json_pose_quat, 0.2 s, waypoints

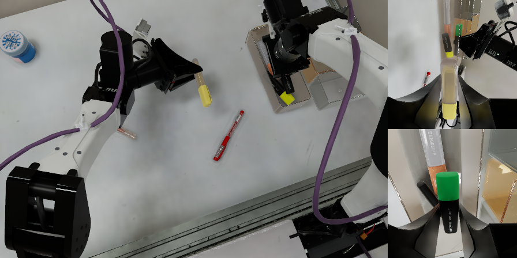R 381 -325 52, 25 -21 -95, -10 -98 19, 25. L 435 -102 110, 20 -92 -35, 1 -35 94, 21. Camera 142 4 753, 24 -9 -97, -34 -94 0
{"right": {"position": [0.381, -0.325, 0.052], "rotation": [0.102, 0.986, -0.035, 0.129], "gripper": 0.025}, "left": {"position": [0.435, -0.102, 0.110], "rotation": [0.565, 0.819, 0.059, 0.080], "gripper": 0.021}}

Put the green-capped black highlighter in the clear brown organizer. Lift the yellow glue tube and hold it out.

{"right": {"position": [0.376, -0.329, 0.041], "rotation": [0.114, 0.986, -0.033, 0.120], "gripper": 0.038}, "left": {"position": [0.435, -0.102, 0.109], "rotation": [0.565, 0.819, 0.059, 0.081], "gripper": 0.000}}
